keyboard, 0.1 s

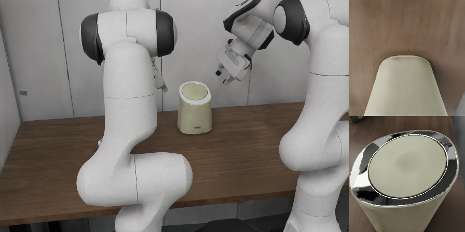R 186 583 1403, -55 83 -10, -22 -3 97, 77. L -44 585 1345, 53 84 13, -22 -2 98, 78. Camera 782, 0 47 88, 100 0 0

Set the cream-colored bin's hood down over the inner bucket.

L> x1
